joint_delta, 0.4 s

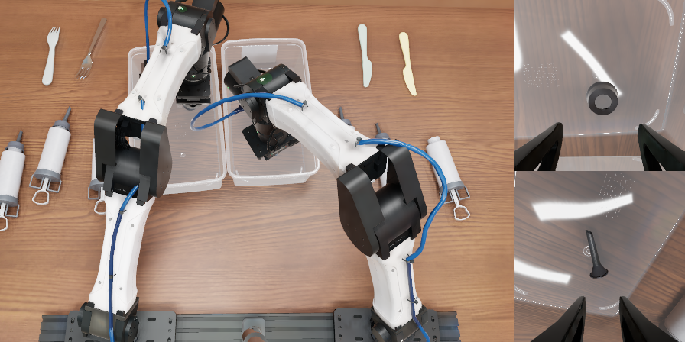R joints 35 125 101 -69 10 6, 355 -44 63, 5 -17 -98, 47 -86 17, 29. L joints -15 145 136 -80 -7 -110, 479 135 62, 5 11 -99, 100 8 5, 60. Camera 22 35 892, 32 -4 -95, -1 -100 4

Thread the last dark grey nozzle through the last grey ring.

R488506480523473429501 L505479403576500507501
